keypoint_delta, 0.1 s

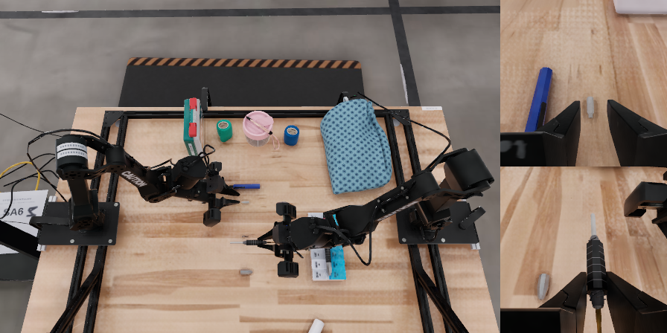R 20 937 227, -82 56 5, 0 -8 100, 13. L -55 1003 372, 85 52 1, 2 -2 -100, 18. Camera 1044, -1 90 43, 100 1 0

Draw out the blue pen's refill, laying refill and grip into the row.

R500500500500499513500501487 L492491500500500495500500504
